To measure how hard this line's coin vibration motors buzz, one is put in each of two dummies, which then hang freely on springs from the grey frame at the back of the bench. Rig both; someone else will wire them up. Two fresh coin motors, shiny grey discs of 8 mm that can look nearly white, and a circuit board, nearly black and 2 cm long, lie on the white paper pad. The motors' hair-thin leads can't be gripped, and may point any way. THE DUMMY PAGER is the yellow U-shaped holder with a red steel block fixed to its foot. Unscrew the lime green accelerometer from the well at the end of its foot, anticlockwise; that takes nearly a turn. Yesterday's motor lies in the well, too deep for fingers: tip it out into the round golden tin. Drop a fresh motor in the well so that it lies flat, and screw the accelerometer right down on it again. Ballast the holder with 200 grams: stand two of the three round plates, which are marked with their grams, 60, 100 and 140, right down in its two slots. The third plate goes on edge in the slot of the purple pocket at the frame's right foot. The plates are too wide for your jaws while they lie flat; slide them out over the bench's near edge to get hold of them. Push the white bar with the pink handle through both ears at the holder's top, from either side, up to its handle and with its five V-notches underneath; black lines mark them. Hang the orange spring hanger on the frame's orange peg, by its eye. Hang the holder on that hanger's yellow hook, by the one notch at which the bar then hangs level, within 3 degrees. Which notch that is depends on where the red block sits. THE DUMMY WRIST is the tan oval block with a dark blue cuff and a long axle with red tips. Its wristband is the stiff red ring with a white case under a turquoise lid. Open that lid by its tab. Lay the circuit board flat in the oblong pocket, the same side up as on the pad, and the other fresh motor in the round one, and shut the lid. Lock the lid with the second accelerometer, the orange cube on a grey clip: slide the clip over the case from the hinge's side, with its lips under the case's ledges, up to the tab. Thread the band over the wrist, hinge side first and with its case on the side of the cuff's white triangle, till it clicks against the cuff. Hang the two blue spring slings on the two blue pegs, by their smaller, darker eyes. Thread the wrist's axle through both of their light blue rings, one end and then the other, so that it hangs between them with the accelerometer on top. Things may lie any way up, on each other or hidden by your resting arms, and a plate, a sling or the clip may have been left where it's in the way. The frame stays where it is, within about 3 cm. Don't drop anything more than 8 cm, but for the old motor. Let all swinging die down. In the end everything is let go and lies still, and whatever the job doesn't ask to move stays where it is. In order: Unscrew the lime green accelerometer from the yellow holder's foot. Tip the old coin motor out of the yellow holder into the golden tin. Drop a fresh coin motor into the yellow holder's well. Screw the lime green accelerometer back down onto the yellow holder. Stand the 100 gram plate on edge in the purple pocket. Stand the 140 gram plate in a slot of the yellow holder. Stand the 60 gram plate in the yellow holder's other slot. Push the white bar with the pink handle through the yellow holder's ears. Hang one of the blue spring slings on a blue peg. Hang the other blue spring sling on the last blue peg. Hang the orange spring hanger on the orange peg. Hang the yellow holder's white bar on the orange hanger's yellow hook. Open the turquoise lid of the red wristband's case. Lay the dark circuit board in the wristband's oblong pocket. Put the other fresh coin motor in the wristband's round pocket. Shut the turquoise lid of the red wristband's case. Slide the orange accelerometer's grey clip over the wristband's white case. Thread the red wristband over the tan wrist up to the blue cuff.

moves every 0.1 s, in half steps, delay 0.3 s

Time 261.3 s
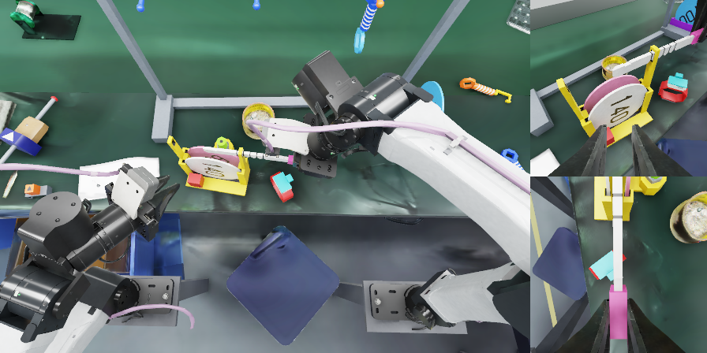C572 R514636301466594504512500599012 L458631288556544570578501437020

R465498511
R476496511
R481496509
R483496509
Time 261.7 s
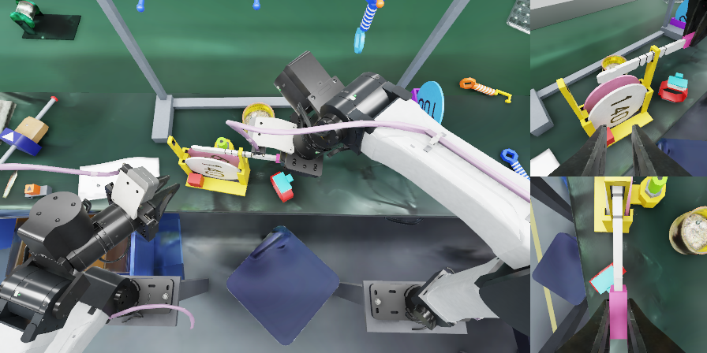C572 R508637301465594504512500599012 L458631288556544570578501437020

R483496509
R485496508
R488498508
R486498509
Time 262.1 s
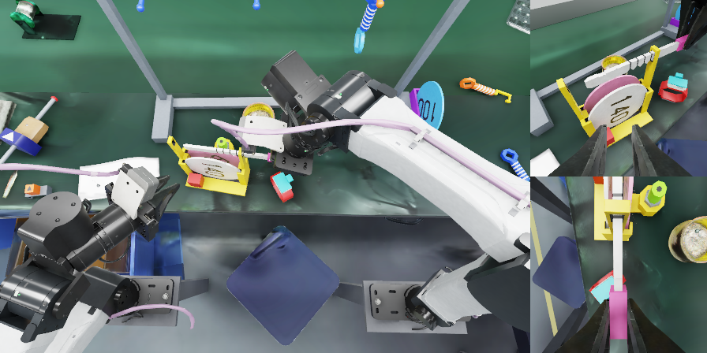C572 R504637302465594504512500599012 L458631288556544570578501437020

R486498509
R486498509
R490498508
R493498507
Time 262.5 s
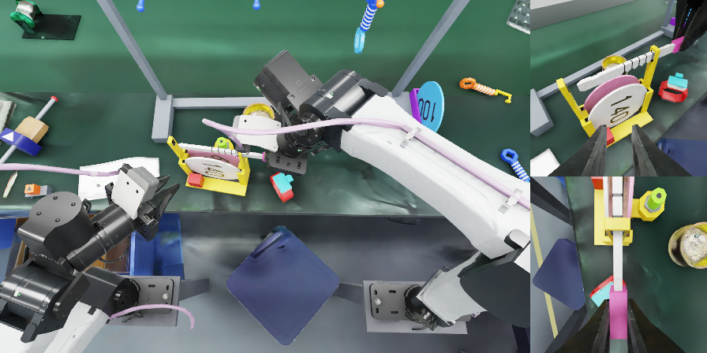C572 R502637302465594504512500599012 L458631288556544570578501437020

R499498507
R499498507
R500498506
R500498506
